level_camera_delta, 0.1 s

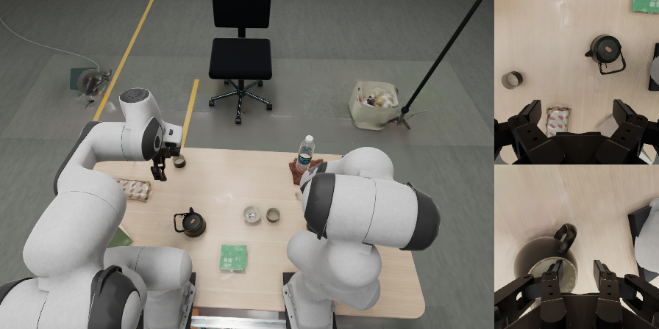R 304 1042 391, -13 93 -35, -33 -37 -87, 38. L -269 806 515, 0 100 0, 0 0 -100, 85. Camera 1121, 1 84 55, 100 -1 0

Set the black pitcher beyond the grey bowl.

R498502502499501500501
